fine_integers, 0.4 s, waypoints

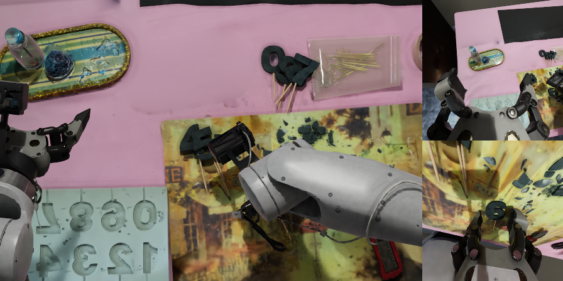R 324 -95 16, -1 0 -100, 47 -88 0, 59. L 458 228 236, 81 -16 -57, -18 -98 1, 121. Camera 218 12 1163, 18 -2 -98, -8 -100 0
32351,-9487,1641,-30477,-7542,76,5947,45837,22847,23565,26861,-2387,14138,12060

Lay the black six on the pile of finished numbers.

32380,-9504,1521,-30516,-7505,-162,4258,45837,22847,23565,26861,-2387,14138,12060
